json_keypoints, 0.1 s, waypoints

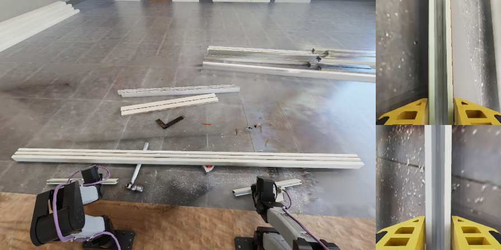R 238 -353 14, 63 -24 -74, -78 -18 -60, 18. L 240 483 12, 47 57 -67, 80 4 60, 18. Camera -123 -26 845, 69 4 -73, 5 -100 0
{"right": {"points": [162.8, -324.2, 102.7, 252.9, -350.0, 25.4, 223.2, -356.8, 2.4]}, "left": {"points": [182.8, 414.4, 92.6, 254.9, 484.0, 23.8, 224.2, 482.7, 0.9]}}

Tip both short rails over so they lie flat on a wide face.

{"right": {"points": [167.4, -322.7, 102.9, 273.6, -341.5, 38.0, 215.2, -356.3, -8.6]}, "left": {"points": [181.9, 413.5, 92.2, 269.7, 483.5, 35.2, 209.1, 480.5, -10.9]}}
